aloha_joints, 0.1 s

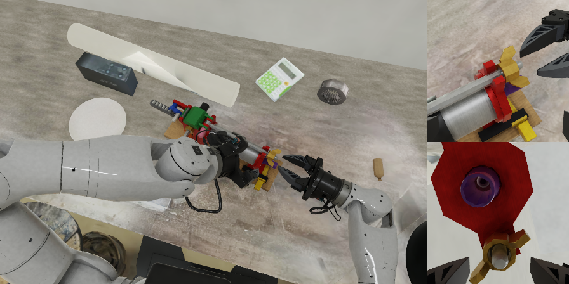R joints 94 37 -98 -90 -122 -12 -67, 422 -171 154, 28 96 1, -93 27 26, 41. L joints 119 60 -142 -127 -153 19 22, 376 -49 246, 47 -47 -74, -70 -71 1, 89. Camera 105 -29 965, 38 9 -92, 23 -97 0
[2.075, 1.053, -2.472, -2.211, -2.662, 0.334, 0.390, 0.99, 1.639, 0.651, -1.706, -1.576, -2.132, -0.203, -1.173, 0.45]

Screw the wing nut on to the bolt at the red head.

[2.075, 1.053, -2.472, -2.211, -2.662, 0.334, 0.390, 1.00, 1.654, 0.669, -1.727, -1.581, -2.125, -0.229, -1.152, 0.46]
